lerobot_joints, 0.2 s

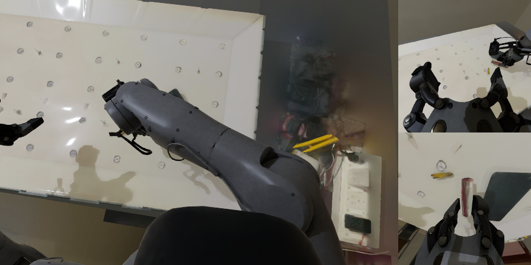R joints -146 117 149 -53 48 19 66, 391 200 156, 12 11 -99, 75 -66 2, 27. L joints 92 -55 -154 -121 0 -29 -80, 352 454 334, 89 -35 -27, -36 -93 2, 121. Camera 191 23 879, 27 4 -96, 15 -99 0
{"right_j1.pos": -145.8, "right_j2.pos": 116.9, "right_j3.pos": 148.7, "right_j4.pos": -52.8, "right_j5.pos": 48.5, "right_j6.pos": 18.6, "right_j7.pos": 66.2, "right_grip.pos": 22, "left_j1.pos": 91.8, "left_j2.pos": -54.7, "left_j3.pos": -154.3, "left_j4.pos": -120.6, "left_j5.pos": 0.4, "left_j6.pos": -29.2, "left_j7.pos": -80.3, "left_grip.pos": 100}

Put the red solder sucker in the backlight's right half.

{"right_j1.pos": -147.8, "right_j2.pos": 116.2, "right_j3.pos": 150.3, "right_j4.pos": -52.8, "right_j5.pos": 46.1, "right_j6.pos": 19.0, "right_j7.pos": 66.3, "right_grip.pos": 0, "left_j1.pos": 91.8, "left_j2.pos": -54.7, "left_j3.pos": -154.3, "left_j4.pos": -120.6, "left_j5.pos": 0.4, "left_j6.pos": -29.2, "left_j7.pos": -80.3, "left_grip.pos": 100}
